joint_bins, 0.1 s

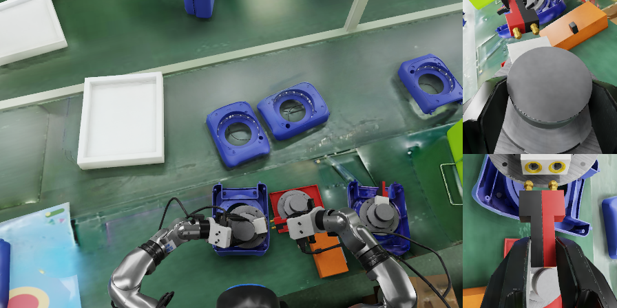R joints -63 -87 53 -8 36 -3 56, 285 -136 199, 21 59 -78, 91 16 37, 16. L joints -86 65 -95 1 -49 -28 -31, 272 -10 187, 1 -93 -38, -88 17 -45, 52. Camera 47 34 1167, 42 -2 -91, -6 -100 0

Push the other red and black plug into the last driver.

128 128 128 127 127 130 128 0 128 128 128 128 128 128 128 33
